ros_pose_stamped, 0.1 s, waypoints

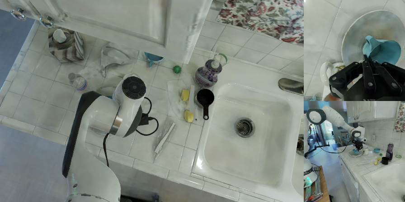R 646 10 288, 0 27 -96, -35 90 25, 4. Camera 489 -162 1191, 22 4 -97, 19 -98 0
pose: {position: {x: 0.6460, y: 0.0096, z: 0.2878}, orientation: {x: -0.174, y: 0.975, z: 0.133, w: 0.026}}
gripper: {position: 0.0040}

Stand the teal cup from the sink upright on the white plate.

pose: {position: {x: 0.6429, y: 0.0139, z: 0.2753}, orientation: {x: -0.180, y: 0.975, z: 0.129, w: 0.025}}
gripper: {position: 0.0002}
